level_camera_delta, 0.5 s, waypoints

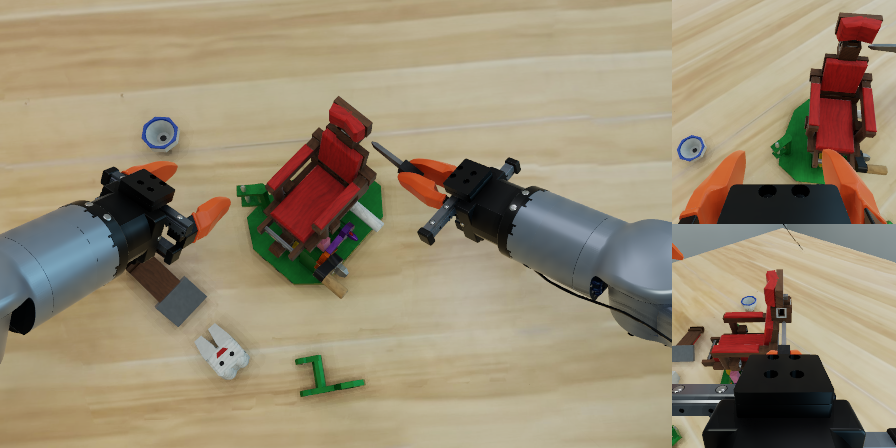R 76 552 226, -65 51 56, 67 3 75, 12. L -134 520 198, 40 69 60, 82 1 -57, 55. Camera 756, 0 95 30, 100 0 0

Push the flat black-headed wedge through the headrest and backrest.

R494498502500499500488 L501499500500500500501
